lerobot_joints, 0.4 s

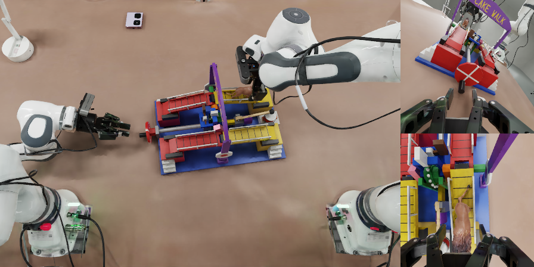R joints 21 9 17 -130 11 143 -67, 408 -156 143, -6 18 -98, 99 14 -4, 66. L joints 96 81 -51 -161 39 155 62, 282 302 61, -8 -93 -35, -85 -12 52, 38. Camera -94 15 1027, 35 1 -94, 1 -100 -1
{"right_j1.pos": 21.1, "right_j2.pos": 8.5, "right_j3.pos": 17.4, "right_j4.pos": -130.4, "right_j5.pos": 11.3, "right_j6.pos": 142.5, "right_j7.pos": -67.1, "right_grip.pos": 77, "left_j1.pos": 96.3, "left_j2.pos": 80.9, "left_j3.pos": -50.8, "left_j4.pos": -160.9, "left_j5.pos": 39.3, "left_j6.pos": 154.8, "left_j7.pos": 61.9, "left_grip.pos": 44}

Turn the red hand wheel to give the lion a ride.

{"right_j1.pos": 21.1, "right_j2.pos": 8.5, "right_j3.pos": 17.4, "right_j4.pos": -130.4, "right_j5.pos": 11.4, "right_j6.pos": 142.5, "right_j7.pos": -67.3, "right_grip.pos": 77, "left_j1.pos": 93.0, "left_j2.pos": 76.3, "left_j3.pos": -52.7, "left_j4.pos": -162.0, "left_j5.pos": 27.3, "left_j6.pos": 158.1, "left_j7.pos": 70.2, "left_grip.pos": 44}
